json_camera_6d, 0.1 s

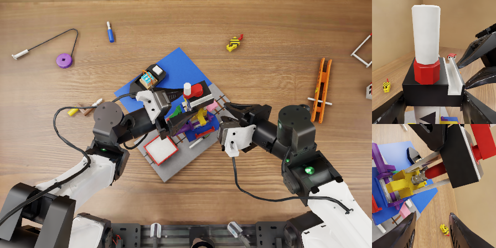R 98 -27 731, -67 -46 58, 10 -83 -54, 34. L 3 -50 718, 91 -39 14, 42 85 -31, 52. Camera 890, -1 -31 -95
{"right": {"position": [0.098, -0.027, 0.731], "rotation": [-0.736, 0.305, -0.604, 0.100, -0.833, -0.544], "gripper": 0.034}, "left": {"position": [0.003, -0.050, 0.718], "rotation": [-0.005, -0.342, -0.940, 0.417, 0.853, -0.313], "gripper": 0.052}}

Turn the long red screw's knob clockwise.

{"right": {"position": [0.099, -0.041, 0.710], "rotation": [-0.708, 0.113, -0.697, 0.240, -0.890, -0.388], "gripper": 0.034}, "left": {"position": [0.003, -0.049, 0.720], "rotation": [0.002, -0.353, -0.936, 0.419, 0.850, -0.320], "gripper": 0.046}}
